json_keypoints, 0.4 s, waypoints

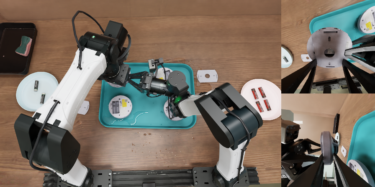R 355 78 144, 29 96 -2, 10 -5 -99, 23. L 346 126 168, 10 0 -99, -30 -95 -3, 60. Camera 63 35 809, 33 0 -94, -3 -100 -1
{"right": {"points": [321.2, -36.9, 147.0, 353.3, 79.3, 165.6, 357.6, 77.0, 123.0]}, "left": {"points": [333.7, 126.2, 287.8, 334.0, 87.8, 167.2, 357.6, 164.2, 169.6]}}

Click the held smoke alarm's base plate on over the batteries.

{"right": {"points": [322.5, -36.2, 148.5, 355.1, 79.5, 156.4, 357.2, 78.5, 136.5]}, "left": {"points": [328.8, 124.8, 298.2, 338.5, 106.0, 178.5, 350.1, 143.7, 180.0]}}
